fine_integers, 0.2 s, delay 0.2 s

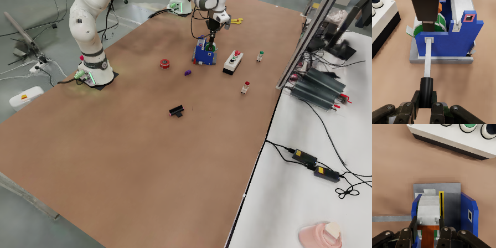R 469 23 114, 3 0 -100, 32 -95 1, 35. L 424 161 93, 18 -55 -82, -95 -32 1, 20. Camera 859 -1163 863, -24 55 -80, 88 47 6
46927,2323,11368,30929,5104,424,3474,42356,16115,9300,21934,-15705,6854,2036

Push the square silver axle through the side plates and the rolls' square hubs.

46809,2591,11267,30884,5375,427,0,42698,15149,8955,21737,-15145,6700,29
